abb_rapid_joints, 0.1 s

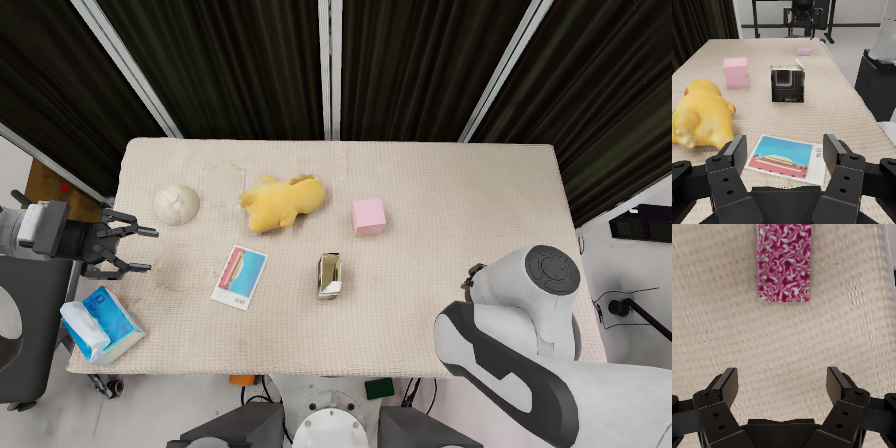R joints -1 -9 -2 -167 -1 159 56, 345 -270 98, 1 0 -100, -97 24 -1, 71. L joints 21 28 23 -116 -50 79 113, 419 383 177, 0 -93 -38, -100 0 0, 60. Camera 220 7 871, 36 0 -93, 3 -100 1
T_ROB_R: MoveAbsJ [-1.2,-8.6,-2.5,-166.7,-1.0,158.9,56.3], vmax, fine, tool0;
T_ROB_R: g_MoveTo 70.6;
T_ROB_L: MoveAbsJ [20.7,27.8,22.7,-116.1,-50.0,79.3,112.9], vmax, fine, tool0;
T_ROB_L: g_MoveTo 59.9;

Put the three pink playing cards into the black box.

T_ROB_R: MoveAbsJ [-3.3,-3.8,-5.4,-166.4,-1.4,162.3,51.3], vmax, fine, tool0;
T_ROB_R: g_MoveTo 71.1;
T_ROB_L: g_MoveTo 60.0;
